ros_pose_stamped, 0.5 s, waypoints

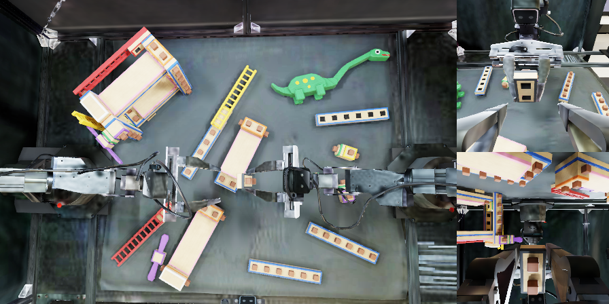R 0 -6 168, 0 95 -31, -100 0 0, 30. L -8 70 207, -3 -98 -22, -100 3 1, 54. Camera -6 5 862, 10 6 -99, 0 -100 -6
right_pose: {position: {x: 0.0002, y: -0.0057, z: 0.1682}, orientation: {x: -0.571, y: 0.572, z: 0.416, w: 0.416}}
right_gripper: {position: 0.0305}
left_pose: {position: {x: -0.0080, y: 0.0699, z: 0.2067}, orientation: {x: 0.548, y: -0.556, z: 0.432, w: 0.451}}
left_gripper: {position: 0.0544}

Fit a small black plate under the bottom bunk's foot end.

right_gripper: {position: 0.0000}
left_pose: {position: {x: -0.0004, y: 0.0661, z: 0.2004}, orientation: {x: 0.543, y: -0.557, z: 0.444, w: 0.444}}
left_gripper: {position: 0.0556}
